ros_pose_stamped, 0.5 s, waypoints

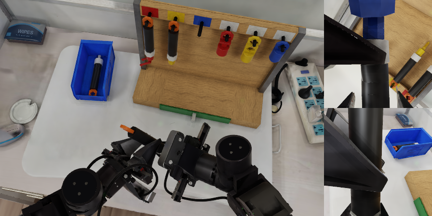R 294 31 196, 29 86 -42, 95 -24 17, 26. L 299 61 234, 84 -53 -16, 33 71 -62, 45. Camera 120 1 817, 40 8 -91, 19 -98 0
right_pose: {position: {x: 0.2940, y: 0.0307, z: 0.1955}, orientation: {x: -0.635, y: -0.553, z: -0.466, w: 0.270}}
right_gripper: {position: 0.0259}
left_pose: {position: {x: 0.2985, y: 0.0611, z: 0.2342}, orientation: {x: -0.043, y: 0.760, z: -0.377, w: 0.528}}
left_gripper: {position: 0.0452}

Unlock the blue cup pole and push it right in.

right_pose: {position: {x: 0.2938, y: 0.0310, z: 0.1959}, orientation: {x: -0.635, y: -0.554, z: -0.466, w: 0.270}}
right_gripper: {position: 0.0000}
left_pose: {position: {x: 0.2935, y: 0.0650, z: 0.2349}, orientation: {x: -0.042, y: 0.760, z: -0.378, w: 0.526}}
left_gripper: {position: 0.0417}
